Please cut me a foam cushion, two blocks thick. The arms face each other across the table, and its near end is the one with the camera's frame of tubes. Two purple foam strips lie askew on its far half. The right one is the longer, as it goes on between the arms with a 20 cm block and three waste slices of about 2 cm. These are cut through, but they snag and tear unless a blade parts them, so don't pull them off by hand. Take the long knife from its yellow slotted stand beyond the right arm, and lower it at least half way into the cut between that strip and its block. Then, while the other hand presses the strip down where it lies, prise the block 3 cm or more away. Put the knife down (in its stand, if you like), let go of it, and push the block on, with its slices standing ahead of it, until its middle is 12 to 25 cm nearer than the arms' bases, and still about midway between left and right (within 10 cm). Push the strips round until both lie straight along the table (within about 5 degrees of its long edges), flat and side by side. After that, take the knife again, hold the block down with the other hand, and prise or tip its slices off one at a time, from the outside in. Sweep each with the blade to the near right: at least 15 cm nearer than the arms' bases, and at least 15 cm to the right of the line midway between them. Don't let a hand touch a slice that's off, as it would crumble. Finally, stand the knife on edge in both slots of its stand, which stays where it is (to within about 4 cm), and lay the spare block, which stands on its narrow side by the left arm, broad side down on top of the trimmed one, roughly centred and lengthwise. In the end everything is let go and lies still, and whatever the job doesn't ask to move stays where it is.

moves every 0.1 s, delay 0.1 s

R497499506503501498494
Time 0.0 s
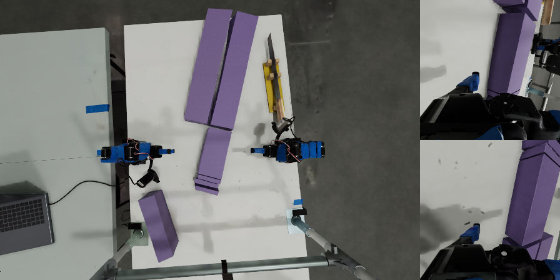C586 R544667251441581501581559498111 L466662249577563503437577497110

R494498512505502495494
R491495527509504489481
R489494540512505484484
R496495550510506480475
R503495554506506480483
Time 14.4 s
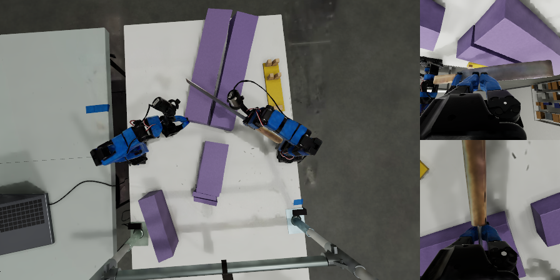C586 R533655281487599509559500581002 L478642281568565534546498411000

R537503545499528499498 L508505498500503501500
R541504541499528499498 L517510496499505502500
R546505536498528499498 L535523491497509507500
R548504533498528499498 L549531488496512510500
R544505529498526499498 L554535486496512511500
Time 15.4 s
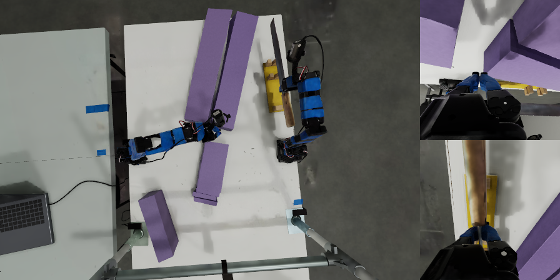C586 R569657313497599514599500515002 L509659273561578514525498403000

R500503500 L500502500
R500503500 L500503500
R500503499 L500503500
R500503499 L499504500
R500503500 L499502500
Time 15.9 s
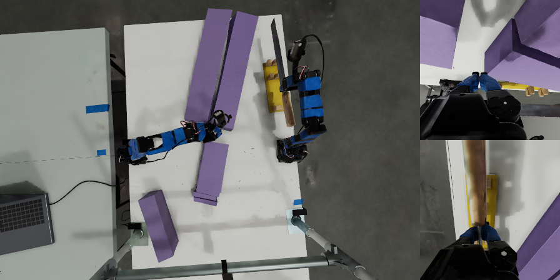C586 R570657313498599514599500515002 L509660273561578514524498403000

R500502499
hold
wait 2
R501505499500501500498 L500504500
R502510499500502500498 L500508500500500501500
R502515500501502500498 L499518500499500505500
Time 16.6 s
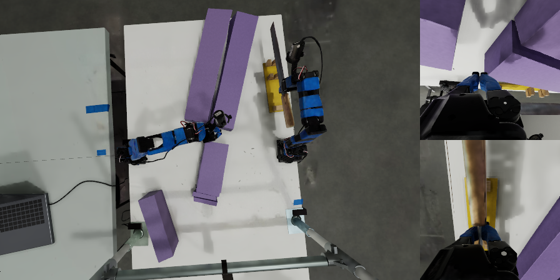C586 R570659312498599510599501513002 L509660273561578514524498403000

R502516502502502500498 L500526500498500507500
R501519500 L500530500498500507500
R501520501 L501525501499500505500
R501519500 L500518501499500504500
R501519500 L500511500499500503500
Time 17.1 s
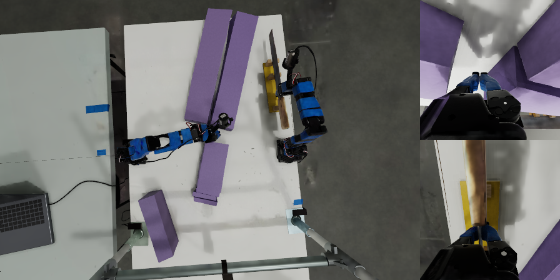C586 R570669312498599511599501511002 L508674273551585512524499403000

R500515500 L501504500
R500511499
R500505501
R499502501
hold
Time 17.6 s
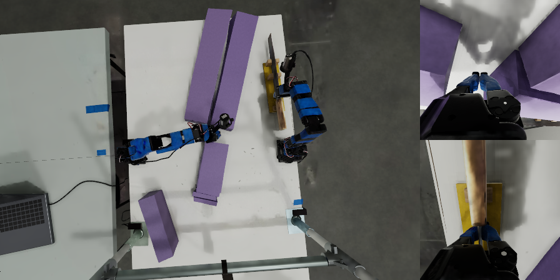C586 R571674312498599511599501511002 L509675273550586511524499403000

hold
hold
R502501501501500500521
R505500501501501500521
R507501500500501500540
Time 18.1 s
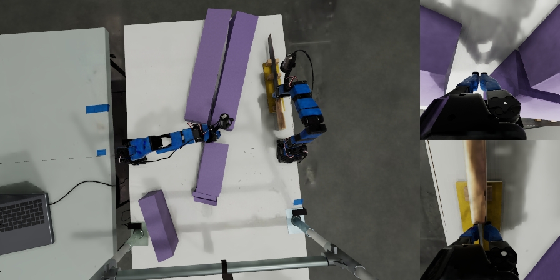C586 R571674313498599513599501510012 L509675273550586511524499403000

R508503499499500499528
R505498498498499499517 L500500497500501500500
R502493497 L499500494500502500500
R499484496498497500500 L496500487500504500500
R498477495498497500500 L493500482500505500500
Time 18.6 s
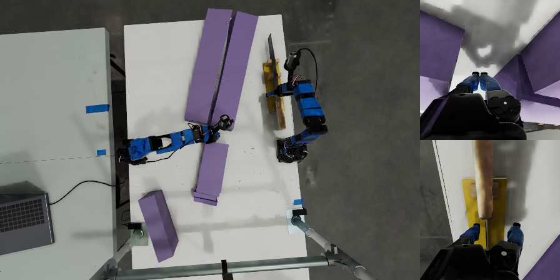C586 R573671313498599514600500509045 L508677271548587510523499403000

R498481496499497500500 L491500479500506500500
R499488497 L489501479500507500500
R500496497497498500500 L488501479500507501500
R500500497 L489501479500507501500
R499502497 L489501479500507500500
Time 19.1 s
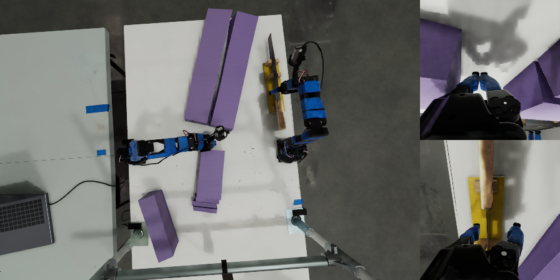C586 R573663313498599515599500511045 L503676262550586506513499401000

R499503496 L488501479500507500500
R500503497 L488501479500507501500
R500503497 L489500479500508500500
R500503497 L489500480500508499500
R499502498 L489500481500507500500
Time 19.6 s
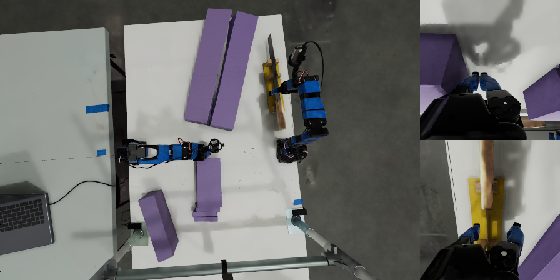C586 R573663313498599514599500511045 L498676251550587500501499400000

R500502499 L492500485500506500500
L495499490500504499500
L497499496
L499499498
hold
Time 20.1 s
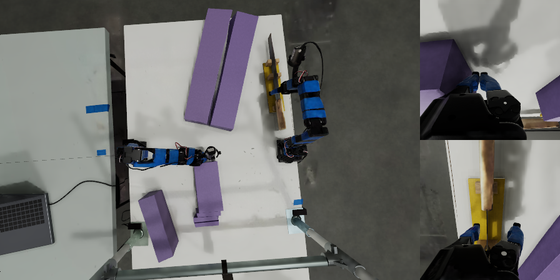C586 R573664312498599513599500512045 L495676246549587496494499400000

hold
hold
hold
hold
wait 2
L493500505500498501500
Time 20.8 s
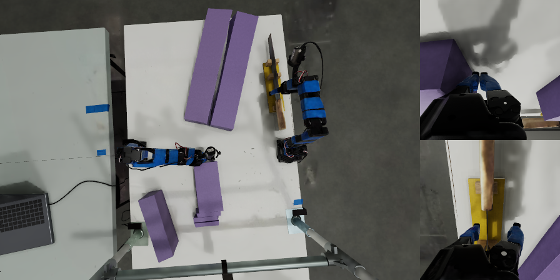C586 R573664312498599513599500512045 L495676246550587496494499400000

L488499510500496502500
L476499525500490503500
L465499538500484504500
L459499544499479505500
L458497544499476504500
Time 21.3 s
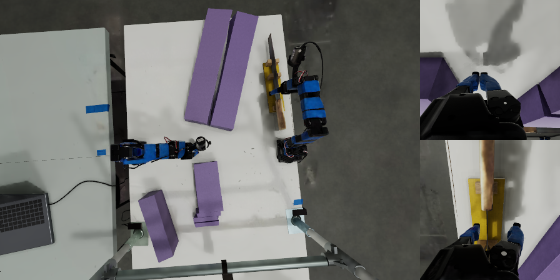C586 R573664312498599513599500512045 L483676256546589503509499400000

L458498543498474504500
L458499541498473505500
L465500541498472505500
L472500543497472503500
L488502547498476502500
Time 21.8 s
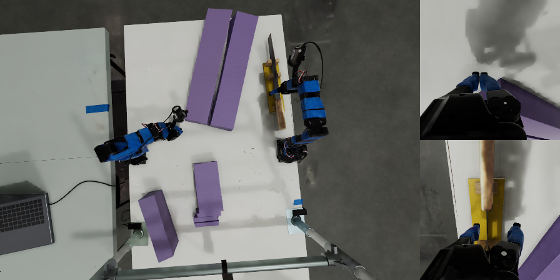C586 R573664312498599513599500512045 L464675279535592520553498415000

L502503551499481501500
L510504545499488501500
L515504539500492500500
L522503518501500499500
L525501501501507499500
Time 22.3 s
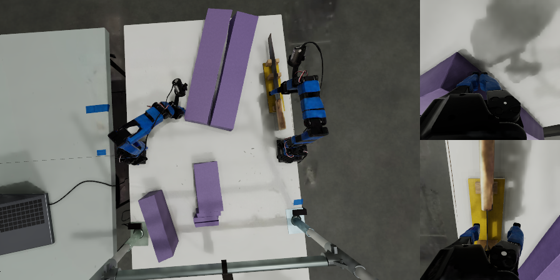C586 R573664312498599513599500512045 L468676300529592527571498430000

L527500494501509499500
L530501492501510499500
L529502492501509499500
L529501492502509498500
L528501493502508497500
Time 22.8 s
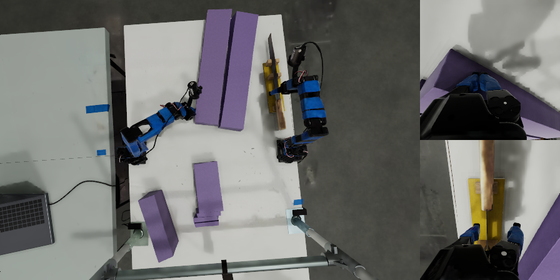C586 R573664312498599513599500512045 L482676297536590525560498420000

L528500494503507495500
L526501495504506494500
L526501496504506493500
L526500497504505493500
L526499497504505493500
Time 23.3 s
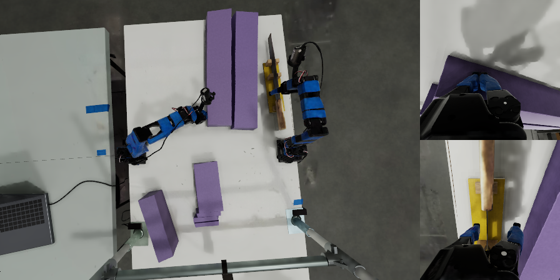C586 R573664312498599513599500512045 L495676294546585525550498413000

L519500498503503494500
L512501499502502496500
L506501500
L502501500
hold
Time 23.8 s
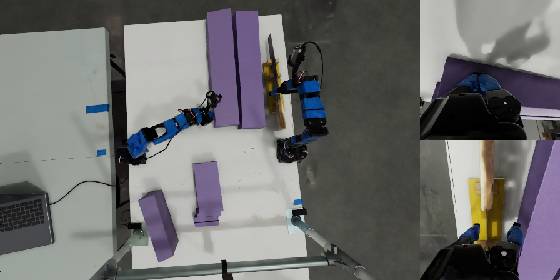C586 R573664312498599513599500512045 L502676293553581526546498411000

hold
R500506500 L498498501
R500512500 L496495501500499499500
R500522500 L486489498
R499529500 L479482497500498500500
R500523498 L474475485501501499500
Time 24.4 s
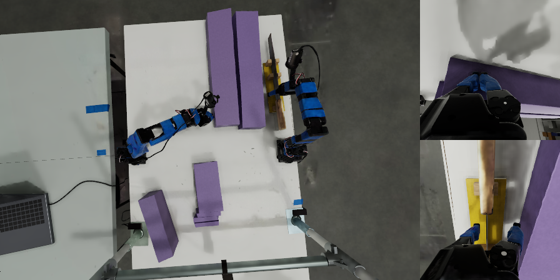C586 R573670313498599514599500512045 L499673292553581526546498411000

R500515499 L472471472501505498500
R498507500501501500485 L472468466501507497500
R496503499500501500485 L473469464501509497500
R495500500500500500474 L473470464501510497500
R494499501501500500482 L473470463501511498500
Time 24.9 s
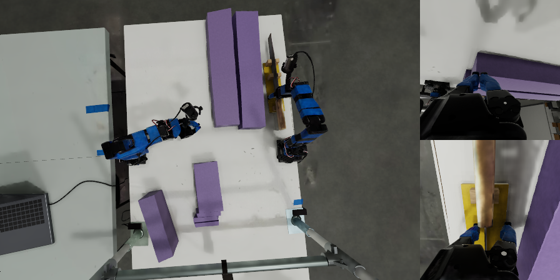C586 R573675312498599512599500512030 L486656277561576522536498407000

R494500501501500500473 L474470464501512498500
R495501500500500500481 L475471466501513497500
R497500500500501500492 L481480476501510498500
R498500500 L488488485500507499500
R498495500 L494494494
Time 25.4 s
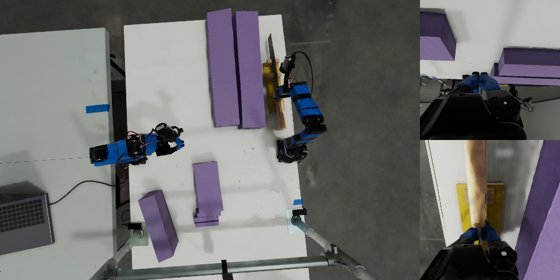C586 R571675312498599512599501512002 L474643260566574510516499401000

R498490500501500500500 L498497499
R498477501503500501498 L500498501
R498465502505500501498 L500498501
R498458506508500501498 L499498501
R498455509511500501498 L499498501
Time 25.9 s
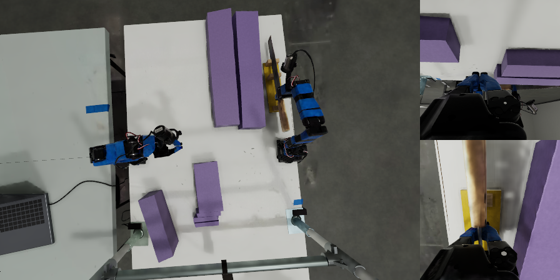C586 R571669309499600507599501512002 L473643259566575509515499401000

R498465508510500501498
R498475506508501501498
R499484504506500501498
R499489504506500501498
R499490504505500501498
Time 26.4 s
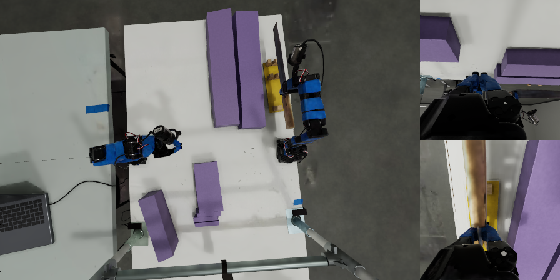C586 R571659311498599512599501512002 L473643259566574509515499401000

R499491504505500501498
R498491505506501501498
R499492505506501501498
R499493503504500501498
R499495502503500500498
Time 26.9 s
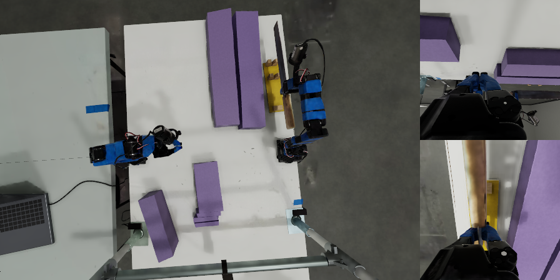C586 R571658311498599513599501512002 L473643259566574509515499401000

R499497501
hold
hold
hold
hold
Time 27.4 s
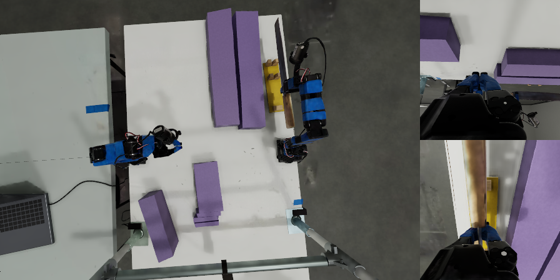C586 R571657311497599515599501512002 L473643259566574509515499401000

R493500497500496500498 L500499499
R485500493500491500498
R467501482499482500498
R455502472498475499498
R446502466499472500498
R445502464500474501498
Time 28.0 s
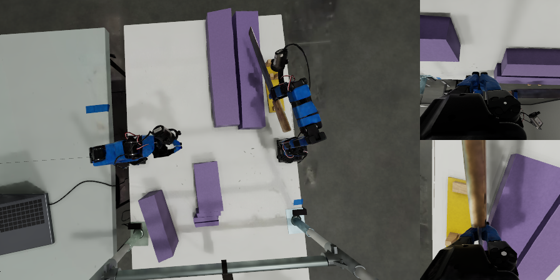C586 R556656304494599514593501538002 L473642259566574509515499401000

R448502458499476501498
R452502453499476501498
R460502448499476501498
R465502444499477501498
R475502439498477500498
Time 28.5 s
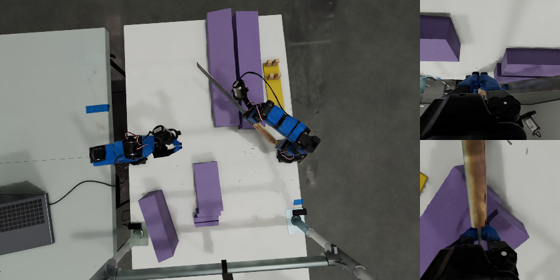C586 R530656281486599509569503573002 L473642259566574509515499401000

R482502436498476500498
R492503434498477500498
R498502433498478501498
R504502433498479500498
R507502433498480500498
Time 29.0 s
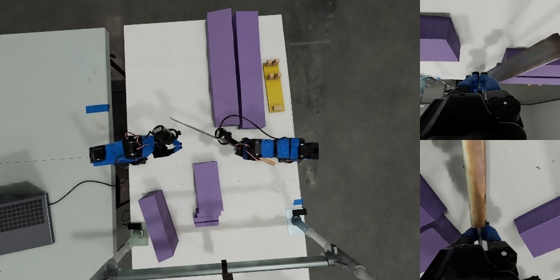C586 R523656248483598500536506593002 L473642259566574509515499401000

R514503435497481500498
R518503436497483500498
R527504441497484498498
R535504445497483498498
R536502449497485498498 L505504493500504500500
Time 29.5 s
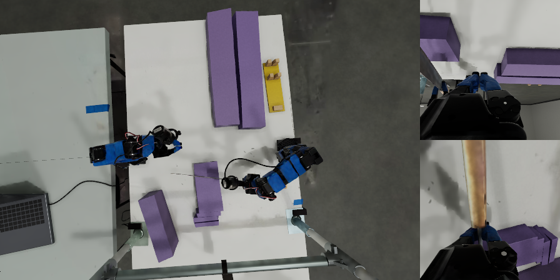C586 R532656215483598489507512599002 L473642259566574509515499401000

R535502452498487497498 L509508487500508500500
R532502455499489497498 L519518471500515500500
R532503458500490497498 L526529459500520502500
R534503463501491496498 L528534454500521504500
R535503467501492497498 L529534453501519504500
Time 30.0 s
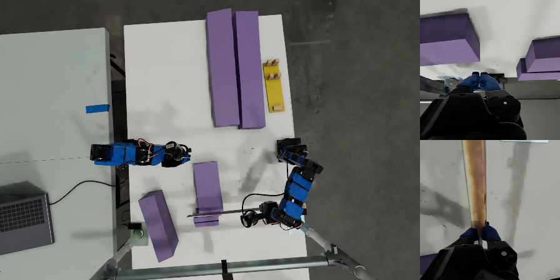C586 R549655191488597480489518598002 L483648246570572493491499400000

R527504477501493498498 L529533454501517503500
R518505487502495498498 L529529455500514501500
R508504495503499499498 L520522467500510501500
R501504499 L512515479501506501500
R500504501 L507506490
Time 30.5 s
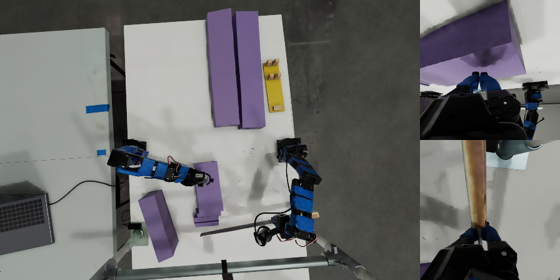C586 R559655182492597479481519596002 L495662225563574478468499405000

R500504501 L502503496
R500504501
R500504501 L500502499
R500503501 L500502499
L500502499
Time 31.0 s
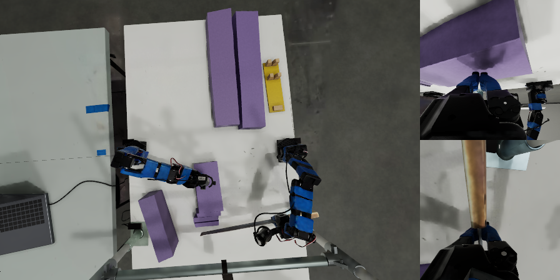C586 R559655182492598480481518597002 L497663224563574477467499406000

hold
hold
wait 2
R499502504501500500498 L499507499
R499503507502500499498 L499515499
R499505508502500499498 L498520500
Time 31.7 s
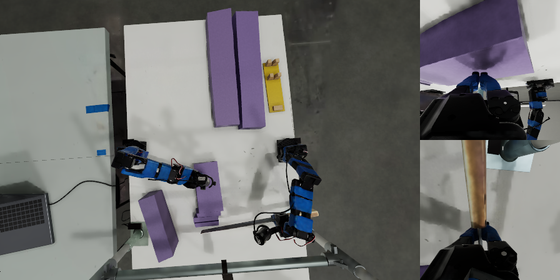C586 R559657183494599484482514597002 L498663223565572476466499406000

R499505506501500500498 L497522502
R500509504 L497514502
R499511500500500500498 L494512502501500505500
R499511500501500500498 L494511503501499505500
R499512501502500499498 L494511503502500505500
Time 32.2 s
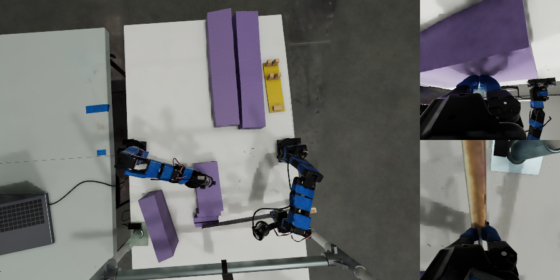C586 R560661185494599486482513597002 L499666222568569475466499406000

R500509501502496500498 L494511503502500505500
R500508502503493500498 L494511502502500505500
R500508502503492500498 L495510502501500504500
R499507502502492501498 L495509502501500504500
R499507502502492501498 L496508502501500503500
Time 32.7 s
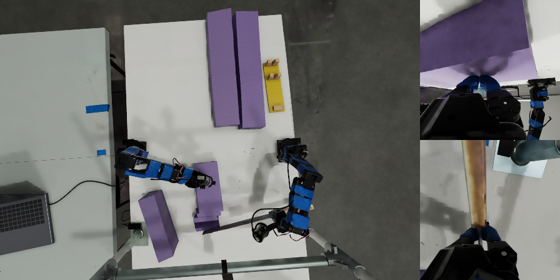C586 R560663184494599486473512595002 L499666222568569475466499406000

R499506502502492501498 L496506501
R499498502500497501498 L496506501
R498489501498501501498 L497505501
R496481499496505501498 L498504501
R494474497493508501498 L498504501
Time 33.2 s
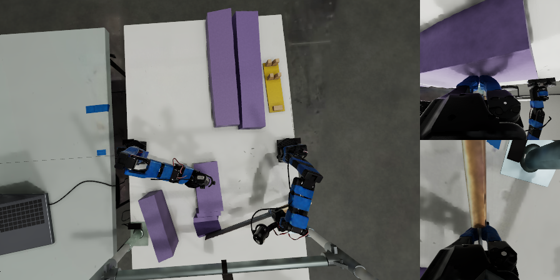C586 R560664185495599488466510594002 L499666222568568475466499406000

R491479495493511501498 L498503501
R490487494495512500498 L498503500
R491494495498509499498 L498503501
R493499497500506499498 L498502501
R496499498499503500498 L499502501
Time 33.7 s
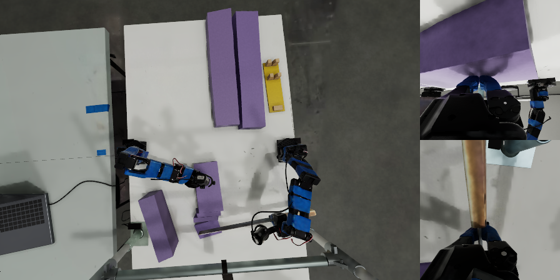C586 R557657183492598482482516597002 L499666222568569475466499406000

R498499500
R498499501
R498499501
hold
hold
hold
